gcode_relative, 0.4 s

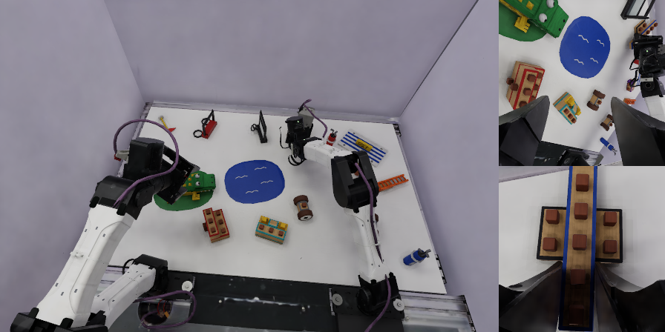R 611 -123 26, 84 -20 -51, -23 -97 -1, 31. L 241 231 244, 69 -12 -72, 58 -49 65, 73. Camera -135 50 882, 56 2 -83, 7 -100 3

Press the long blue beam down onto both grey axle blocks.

T1 G91 G1 X-18.7 Y11.8 Z29.9 A0.0 B0.0 C1.2 S0.0
T2 G91 G1 X0.0 Y0.0 Z0.0 A0.0 B0.0 C0.0 S73.7
